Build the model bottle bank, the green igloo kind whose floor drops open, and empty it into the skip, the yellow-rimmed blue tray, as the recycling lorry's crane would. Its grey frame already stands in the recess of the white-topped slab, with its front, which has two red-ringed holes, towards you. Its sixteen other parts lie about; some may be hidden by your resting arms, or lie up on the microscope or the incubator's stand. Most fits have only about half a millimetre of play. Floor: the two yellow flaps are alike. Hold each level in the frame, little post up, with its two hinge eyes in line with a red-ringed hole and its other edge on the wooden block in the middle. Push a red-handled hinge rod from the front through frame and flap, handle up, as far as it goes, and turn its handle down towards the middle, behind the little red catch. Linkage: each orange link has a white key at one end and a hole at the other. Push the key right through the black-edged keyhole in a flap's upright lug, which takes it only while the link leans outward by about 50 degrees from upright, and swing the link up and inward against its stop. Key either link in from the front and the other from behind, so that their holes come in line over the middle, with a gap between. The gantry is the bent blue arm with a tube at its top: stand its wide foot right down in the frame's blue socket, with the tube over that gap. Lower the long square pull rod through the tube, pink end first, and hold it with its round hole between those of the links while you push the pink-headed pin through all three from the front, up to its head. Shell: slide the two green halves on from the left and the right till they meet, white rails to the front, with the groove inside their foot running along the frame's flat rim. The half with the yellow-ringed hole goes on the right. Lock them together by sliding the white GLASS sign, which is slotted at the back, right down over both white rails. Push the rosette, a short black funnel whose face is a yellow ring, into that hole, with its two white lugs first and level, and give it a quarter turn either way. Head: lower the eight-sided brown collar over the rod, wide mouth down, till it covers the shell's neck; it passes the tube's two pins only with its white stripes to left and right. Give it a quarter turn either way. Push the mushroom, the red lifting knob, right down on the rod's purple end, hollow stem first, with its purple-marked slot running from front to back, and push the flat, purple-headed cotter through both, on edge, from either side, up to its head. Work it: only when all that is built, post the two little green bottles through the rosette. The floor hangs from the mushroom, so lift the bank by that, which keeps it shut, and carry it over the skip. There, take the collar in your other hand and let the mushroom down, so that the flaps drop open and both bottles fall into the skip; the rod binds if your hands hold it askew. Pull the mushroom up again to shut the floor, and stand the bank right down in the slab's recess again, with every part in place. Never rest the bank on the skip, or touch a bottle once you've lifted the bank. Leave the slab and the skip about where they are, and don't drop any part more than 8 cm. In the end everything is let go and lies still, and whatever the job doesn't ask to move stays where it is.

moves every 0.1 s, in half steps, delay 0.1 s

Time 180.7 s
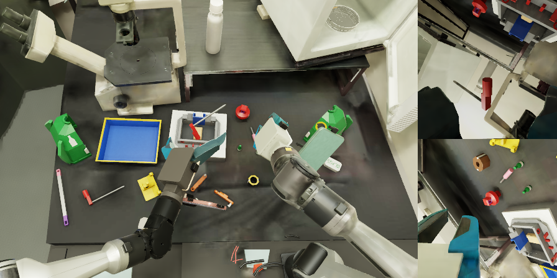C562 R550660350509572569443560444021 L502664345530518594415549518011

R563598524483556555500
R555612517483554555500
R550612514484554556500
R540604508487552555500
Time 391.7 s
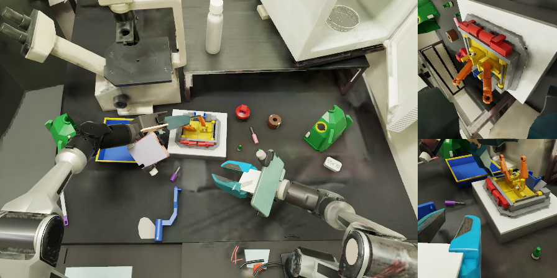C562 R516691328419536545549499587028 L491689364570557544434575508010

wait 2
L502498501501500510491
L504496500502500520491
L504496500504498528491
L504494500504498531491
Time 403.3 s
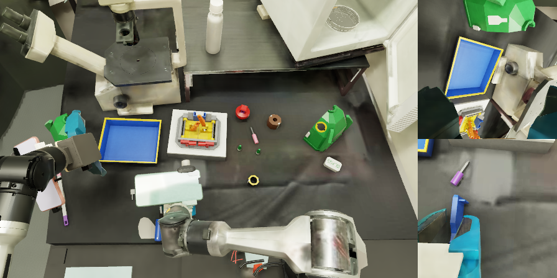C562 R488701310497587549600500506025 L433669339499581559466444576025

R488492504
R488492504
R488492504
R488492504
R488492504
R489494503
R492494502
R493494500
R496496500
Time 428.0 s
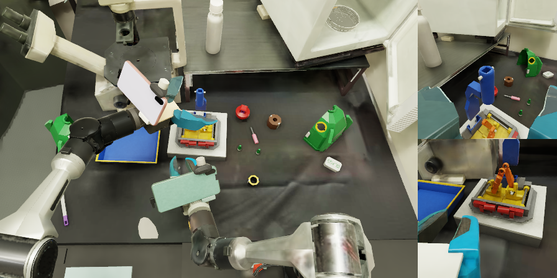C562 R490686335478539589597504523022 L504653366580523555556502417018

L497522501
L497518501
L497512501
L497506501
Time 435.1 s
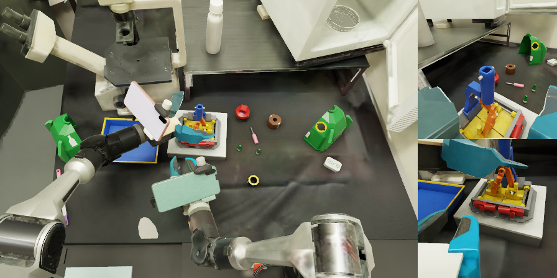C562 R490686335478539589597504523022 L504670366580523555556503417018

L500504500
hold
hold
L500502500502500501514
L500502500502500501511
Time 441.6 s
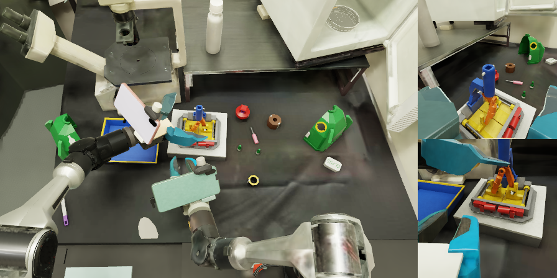C562 R490687335478539589597504523022 L499668362580522555556503417029

R544486527484536537500 L474468465467474470500
R560478537480548548500 L459460463457464459500
R568470542477558564500 L442458460450454448500
R572464544477564572500 L429458459448448440500
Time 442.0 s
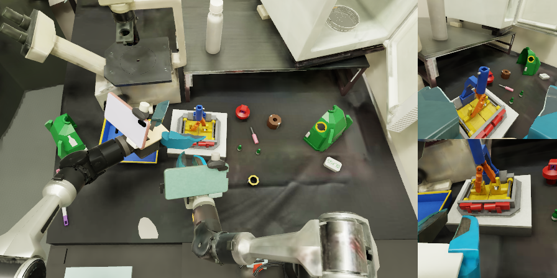C562 R497685339487544589598522504022 L495662356575519563566480427029

R571462541479568576500 L413464463449444434500
R570462538481570580500 L402468468453440431500
R567462532484570579500 L387476473456438431495
R566462531486568580500 L375480477459438430495
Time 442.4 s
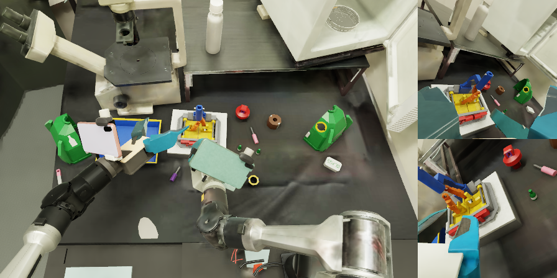C562 R509680345501551586576556466022 L481654349558514580570441459028

R563462527487568582500 L367488479462438428500
R563462524490568581500 L360494480463436426500
R557462521492570582500 L352504477466434425500
R557462518495570581500 L350510473466434425500
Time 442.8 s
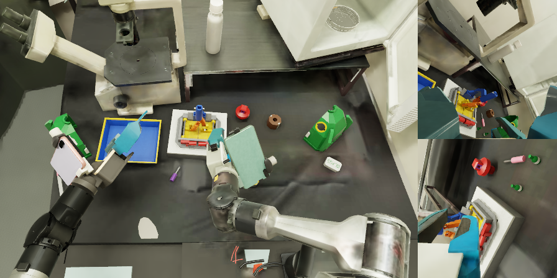C562 R520675350510559580529575440022 L461650344533512594548413495024

R552464515495570581500 L358522464469432425500
R533474511498548557500 L405522475478452449500
R513482506499526532500 L450520486486474473500
R500488504501508514500 L488510497495492490500
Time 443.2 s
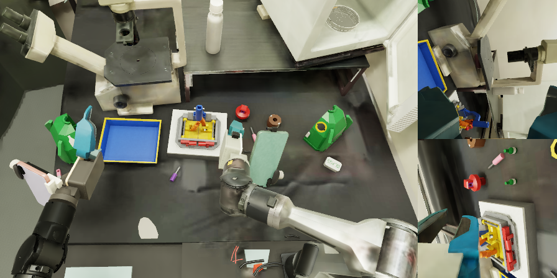C562 R528672351514566574480575437022 L440651340505519598513403519024

R495488504502502508500
R495488504502502508500
R495488504502502508500
R495488504502502508500
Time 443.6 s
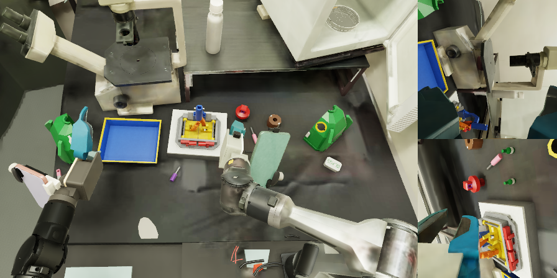C562 R528672351514566573478574437022 L439652340504520598509402520024

R495488504502502508500
R495488504502502508500
R494490506503500507500
R493494503
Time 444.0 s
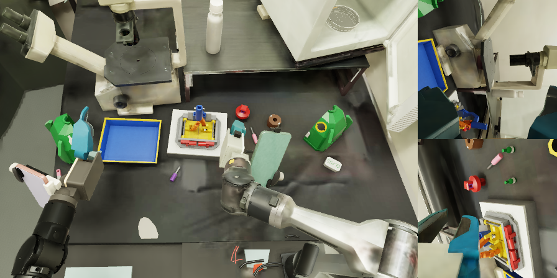C562 R528671351514566574476574437022 L440652340504520598509402520024

R493496503
R493498503
R493498503
R493498503
R493498503
R493498503
R492498502
R494500501
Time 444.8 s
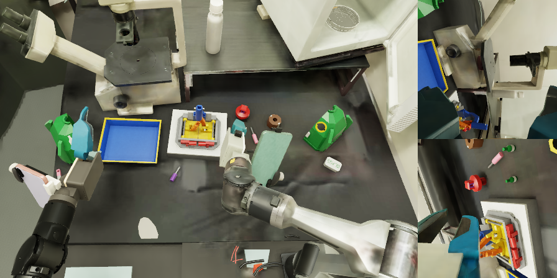C562 R528671352513566574475574438022 L439652340504521598509402520024

R496500502
hold
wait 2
R508496502500512512500 L483506490494490487500
R517492503500522523500 L465512481487482476500
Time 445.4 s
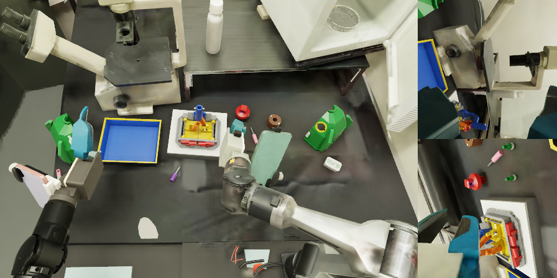C562 R528670352512566574474574438022 L439652340504521598509403520024

R523488505499530532500 L451518472483474466500
R525488501499534537500 L448520470481472462500
R523490500498536538500 L451520470481474462500
R523492500498536538500 L449518469483474463500
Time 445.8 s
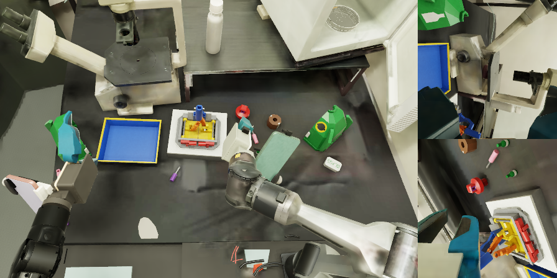C562 R531669353513568572453568444022 L432655336495530595489405529024

R532490498496548549500 L450530455474466451500
R539488498496558561500 L450544444466458437500
R542488497496568571500 L456558438461450429500
R540492496495570572500 L464570436458448427500
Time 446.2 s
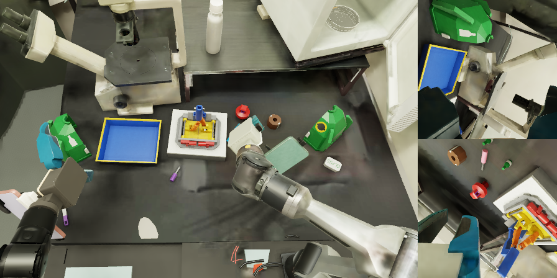C562 R536666354512572568422549461022 L424659329486547587457418538024

R534496495495572572500 L468578441460442428500
R529498494495572572500 L468586445459440430500
R522502495496572571500 L466594449462434432500
R517504496498572572500 L463596449464430436500
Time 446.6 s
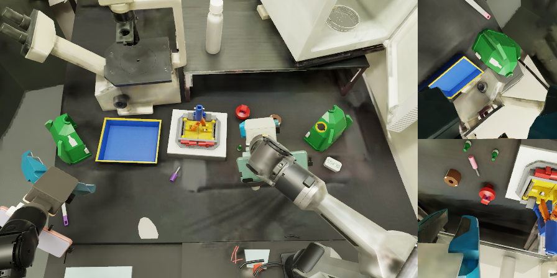C562 R543666353510578562401513499022 L418671319483571569419450531024

R510508499498572572500 L463600449468424441500
R504508500498572572500 L460600447469420443500
R501512503496572571500 L462596446473424453500
R498516503494572571500 L468592445476430459500
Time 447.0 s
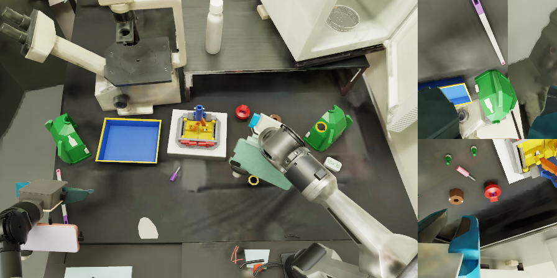C562 R546667353505581558412476541022 L410685311484587547402482498024

R494524506494572571500 L480578452479444469500
R490528508493572569500 L486564458484456476500
R487536513491572567500 L496544472489474484500
R487546513488574565500 L502530482492488490500
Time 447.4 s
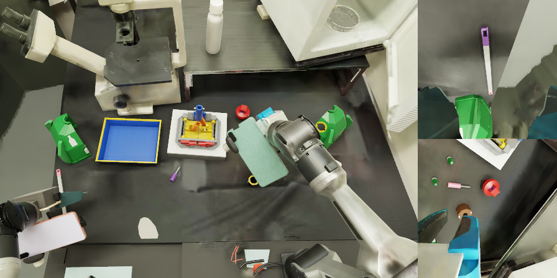C562 R547669354498582557452449572022 L406696305485593534405496469024

R487554513486574564500 L505518489496496495500
R487560513484574565500 L506516490496498495500
R489566514482576564500 L506516490
R490568517482576564500 L506516490
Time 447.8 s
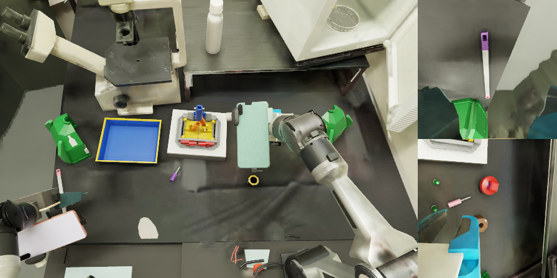C562 R547675357492584554507446584022 L406697304486594532406497467024

R491572518481578561500 L506516490
R495574520481580561500 L506516490
R498580518481582558500 L506516490
R503582518481582558500 L506516490
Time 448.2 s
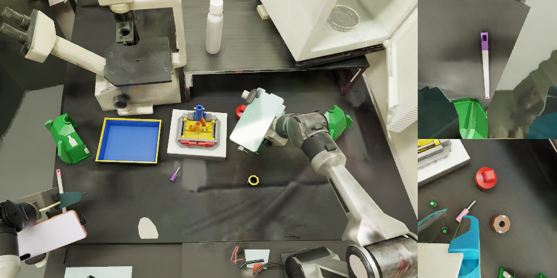C562 R547685361488585552559464572022 L405697304486594532406497466024

R505580515482576552500 L506516490
R509574512483570546500 L506516490
R507560507487554537500 L506516490
R507550504489542529500 L506516490
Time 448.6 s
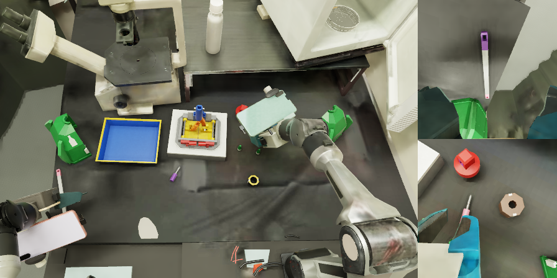C562 R550697363486586550590490542022 L405697304486594532406497466024

R502532501492524516500 L507514493
R496520500495512509500 L504510493
R495514497495506504500 L502504497
R495514497
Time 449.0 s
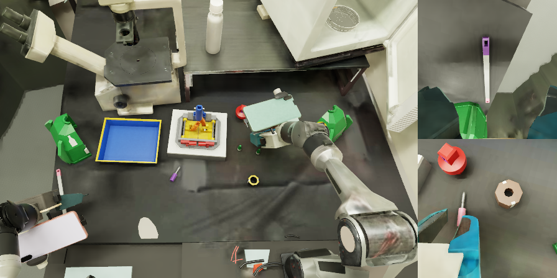C562 R551700364486586549596499529022 L406698303487594531406499465024

R495514497
R495514497
R495512497
R495512497
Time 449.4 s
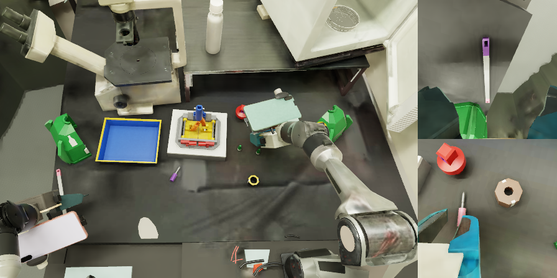C562 R551700364486586549596500527022 L406698303487594531406499466024

R495512497
R495512497
R495512497
R495510497
R495506497
R497504498
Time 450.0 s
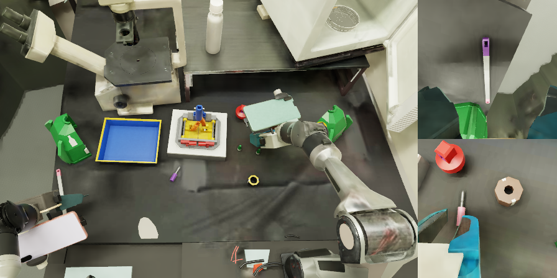C562 R551701364486586548596500527022 L406698303487594531406499466024

hold
hold
R497502498
R497502498
R498502499
R498502499
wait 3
R497514501
R496522502
R496526502
R496522502
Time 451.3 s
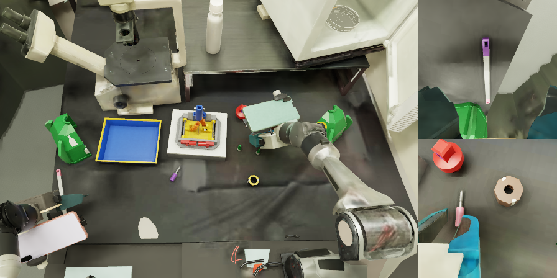C562 R551704364486587548596500527022 L406698303487594531406499466024

R496518502
R496516502
R496518502
R496514502
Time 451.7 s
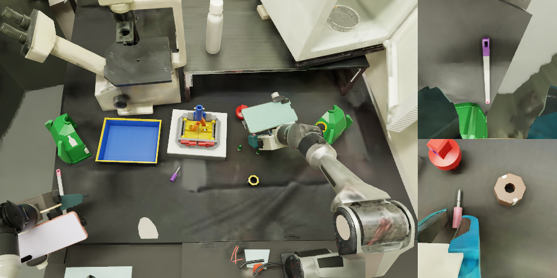C562 R550707365486587548596500527022 L406698303487594531406499466024

R497512501
R499512502
R498510499
R498506499
